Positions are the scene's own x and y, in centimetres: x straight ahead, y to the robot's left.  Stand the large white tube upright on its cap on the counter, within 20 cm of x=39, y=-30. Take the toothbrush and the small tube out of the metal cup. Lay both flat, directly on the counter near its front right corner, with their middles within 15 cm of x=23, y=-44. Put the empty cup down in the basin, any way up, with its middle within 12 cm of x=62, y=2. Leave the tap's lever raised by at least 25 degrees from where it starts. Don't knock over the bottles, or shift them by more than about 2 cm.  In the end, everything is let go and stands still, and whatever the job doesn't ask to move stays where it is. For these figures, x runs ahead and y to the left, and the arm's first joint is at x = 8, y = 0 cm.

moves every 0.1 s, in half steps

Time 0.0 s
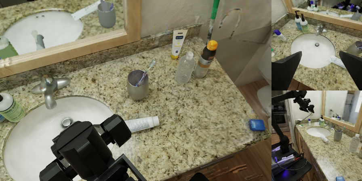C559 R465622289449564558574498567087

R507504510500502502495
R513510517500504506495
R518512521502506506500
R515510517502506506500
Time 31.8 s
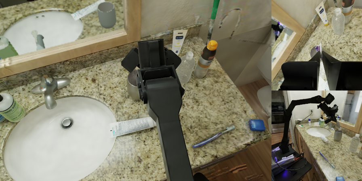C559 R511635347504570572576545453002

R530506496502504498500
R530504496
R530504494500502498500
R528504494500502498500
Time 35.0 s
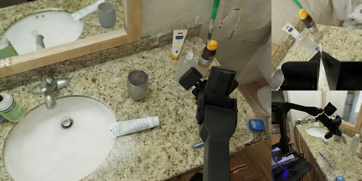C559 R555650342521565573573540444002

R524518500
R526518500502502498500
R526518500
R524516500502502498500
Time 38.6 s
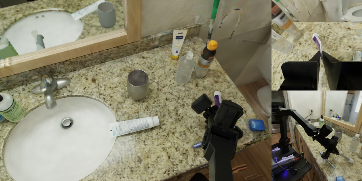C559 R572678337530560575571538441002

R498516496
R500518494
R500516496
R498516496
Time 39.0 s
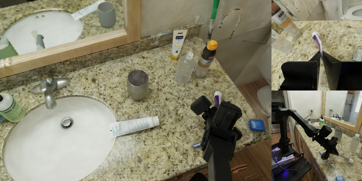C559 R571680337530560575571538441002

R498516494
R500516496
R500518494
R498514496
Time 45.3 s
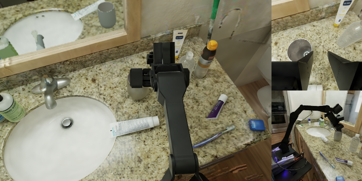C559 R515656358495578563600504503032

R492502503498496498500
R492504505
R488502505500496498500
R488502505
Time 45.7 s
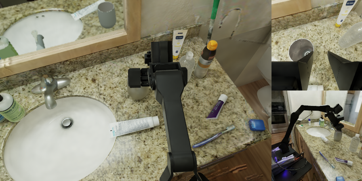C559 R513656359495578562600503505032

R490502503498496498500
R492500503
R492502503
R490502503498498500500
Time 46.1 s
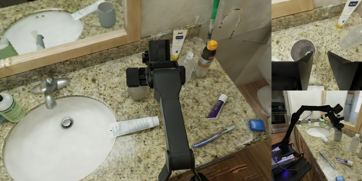C559 R512656359494578562600502507032

R490504503
R490502503498496498500
R492504503
R492504503
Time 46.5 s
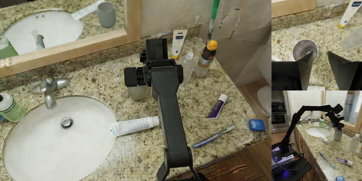C559 R510657360494579561600501508032

R492502503500498500500
R492502503498496498500
R494502502
hold
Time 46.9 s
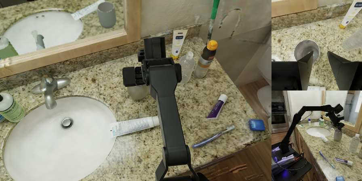C559 R509657360493580560599501510032

R498504500
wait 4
R498512504
R499522510
R497526512502500500500
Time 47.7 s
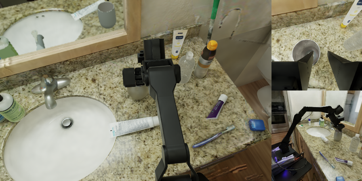C559 R509660361493580560599501510032

R499520510
R499522510
R499522512
R499528514
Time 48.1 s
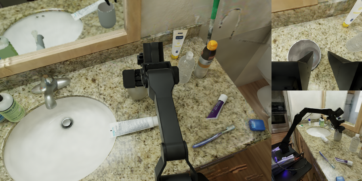C559 R508664363493579561599501510032

R499522512
R499522510500500500495
R499522512500500500495
R499524512
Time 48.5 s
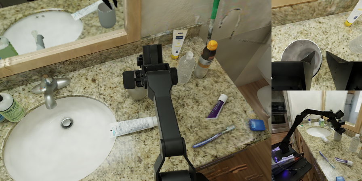C559 R508669366493579560599501510025

R499520510
R500508504502500500474
R500502500500500500474
R500500500500500500488
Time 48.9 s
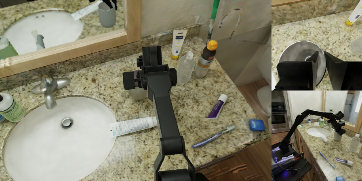C559 R508671366493579561599501510010

R500500502500500500491
R500502502500500500491
R500498500500500500491
R499482492
R503468484
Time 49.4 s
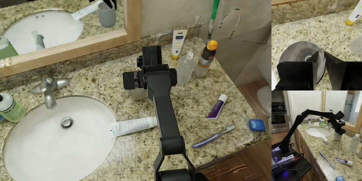C559 R508670365493580560599501510009

R502456480
R502450480502500502493
R501470488502500500493
R500486496502500500493
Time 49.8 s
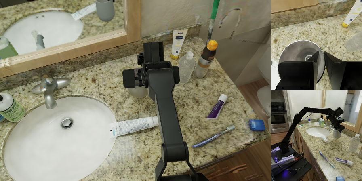C559 R509663362493579560599501510008

hold
hold
R490498495
R479498492500498500493
R471498488498496500493
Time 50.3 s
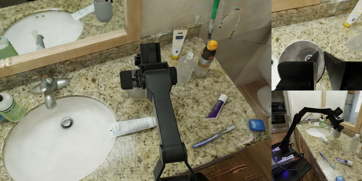C559 R506663361493580560599501512008

R479494492
R481496491500496500493
R475496488
R473496488500496498493
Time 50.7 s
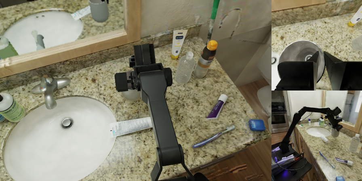C559 R501663359491580559599501514008

R471494488500494500493
R473494488
R475496486498496500493
R473498486
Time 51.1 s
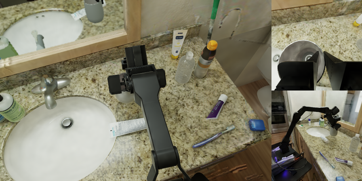C559 R496662357489581558598500517008

R483496491500498500493
R483496493500496500493
R477496492
R471492488500496500493
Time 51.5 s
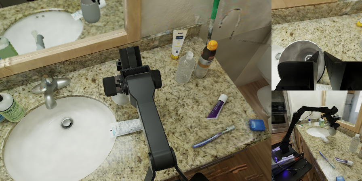C559 R491662355488581558598500520008

R469496486500494500493
R473496488
R473496488500496500493
R473496488500496500493
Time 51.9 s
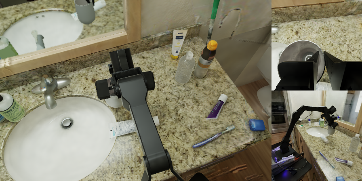C559 R486662352487581557597500522008

R475492488500496500493
R475494488500496500493
R475494488500496500493
R473494488500496500493
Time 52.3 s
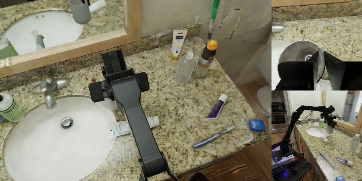C559 R481661350485581556597500525008

R473494488500496500493
R473496488498496500493
R473496488498496500493
R473496486500494500493
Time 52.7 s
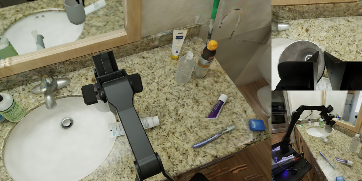C559 R475660347484582555596500528008

R475496488
R475498488500496500493
R475496490500496500493
R473496488500496500493
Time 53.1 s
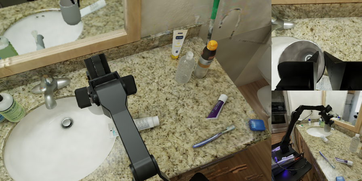C559 R470660345482582554595500531008

R471496488498496498493
R473498488498496498493
R473498488500494500493
R473498488
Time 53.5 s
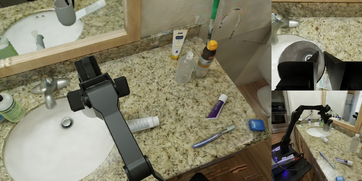C559 R465660343482583553594499534008

R475498490500496500493
R473498488498496500493
R473500488498496500493
R473504488498494500493
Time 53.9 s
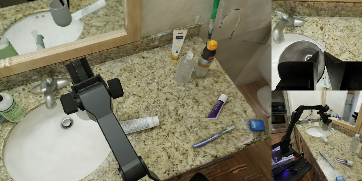C559 R460661340480583551593499537008

R473506488500494500493
R473504488500494500493
R473504488
R471502488500496500493
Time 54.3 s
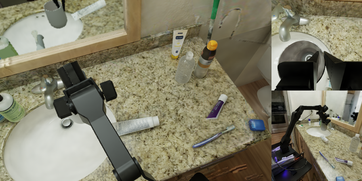C559 R454662338478584550591499540008

R475502490500494500493
R477506492498494500493
R477510492498496500493
R475512492498494500493
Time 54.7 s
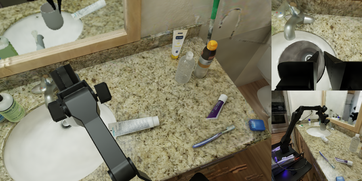C559 R450663336477584549590499543008

R473514490498494500493
R475512490500494500493
R475512490500494500493
R475514490500494500493
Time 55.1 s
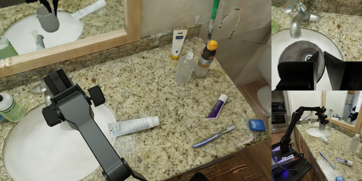C559 R444666334475585547588500547008

R477512492498494500493
R481516493
R484520495500496498493
R486524495500494498493
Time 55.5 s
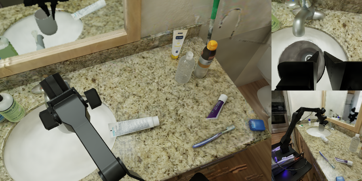C559 R441670332474585546587499550008

R486524495500494500493
R486524495498494500493
R484524495498494500493
R484522495500494500493
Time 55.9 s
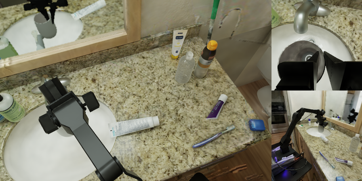C559 R439675332473586544585500553008

R486522495
R490522499500496500493
R492524501498496500493
R494528500498494500493
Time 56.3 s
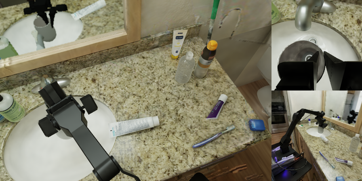C559 R436680331472586543583500555008

R494528498
R492528499500496500493
R492526499500494500493
R492528501
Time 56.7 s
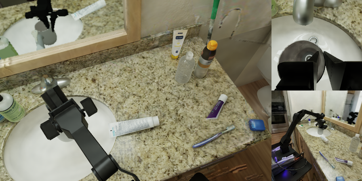C559 R435686331471586541581500558008

R494524500500496498493
R494526498
R492526499500496500493
R492528501498496500493
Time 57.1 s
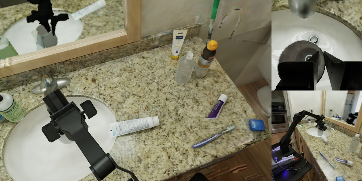C559 R434692330470587540580500560008

R494528500498496500493
R494526498500494500493
R494526500
R494524500
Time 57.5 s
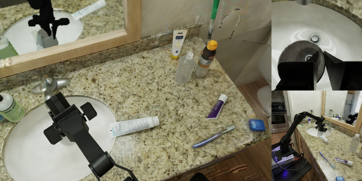C559 R433697330469587539578500563008

R494518500500498500493
R496518500
R498516500
R500514500
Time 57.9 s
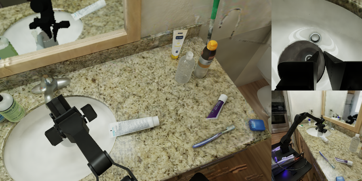C559 R433701330469587538578500563008

R498514500
R500512500
R498510500
R498510498
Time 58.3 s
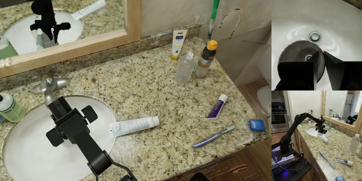C559 R433704330469587538578500563008

R498510498498498500493
R500510500
R498506500
R498506500
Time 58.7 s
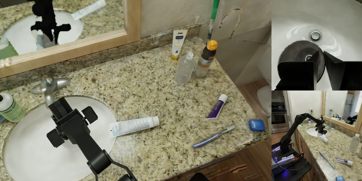C559 R433705330469587538577500563008

R498504500
R500506500
R500506502
R500506502
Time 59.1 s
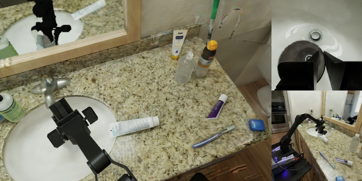C559 R432707330469587538577500563008

R498506500
R498508500
R500508500
R500506500
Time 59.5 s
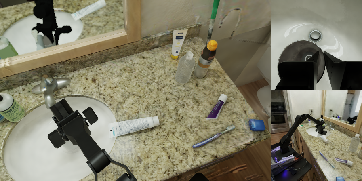C559 R432708330469587538577500563008

hold
hold
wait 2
R502502500500500500525
R500500498500500500525
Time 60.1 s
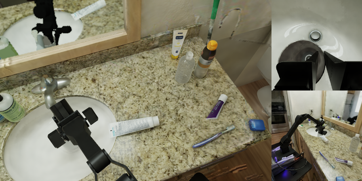C559 R432708330468587538577500563021

R500502498500500500521
hold
hold
hold
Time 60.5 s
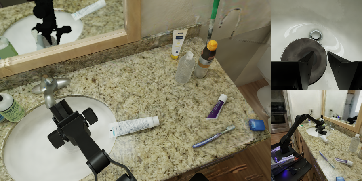C559 R432708330468587538577500564031

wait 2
R506480494
R509460487
R513428483504498504500
R515406481508498505500
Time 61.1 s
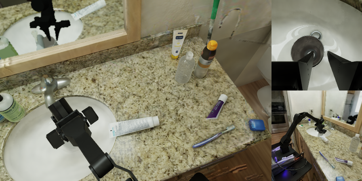C559 R434699328467586539577500564031

R503406490519500515491
R494414500526502522491
R489430509530502526491
R487434511530502524500
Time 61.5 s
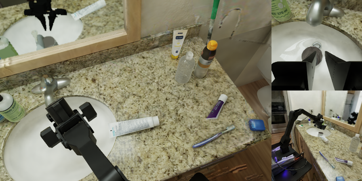C559 R433684328457575551577500564019

R483438513530502524491
R483440513530502526500
R481446515530502526494
R481450519530502524500
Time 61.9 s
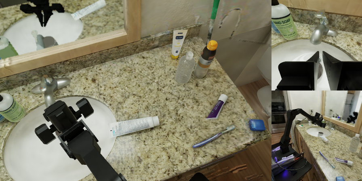C559 R429672331446552566578500563004

R482462521526502520493
R481474519521502518500
R484484521519502517500
R489490515513500511500
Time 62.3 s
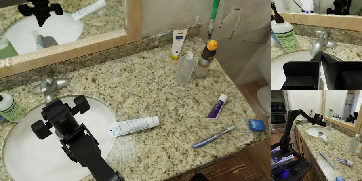C559 R425668336442535573578501562000

R489496515511500509500
R483500519513500509500
R482498523515502511500
R484496521515502511500
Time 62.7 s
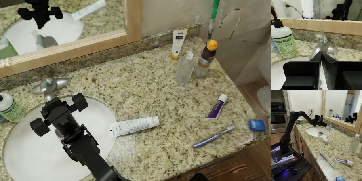C559 R422668340440524576579501562000

R491496515509502507500
R491498513
R489496515502500502500
R487498515
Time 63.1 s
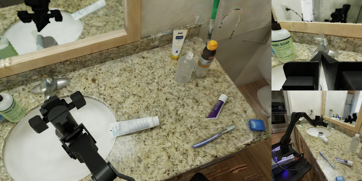C559 R420668342440521577579501561000

R489496515502500502500
R491496513
R491498513502500502500
R493498511
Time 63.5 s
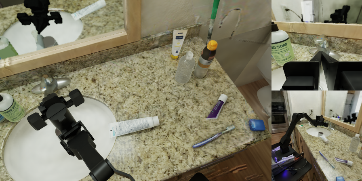C559 R418668345440520577579501561000

R493498509
R495496508
R495498508
R495498508
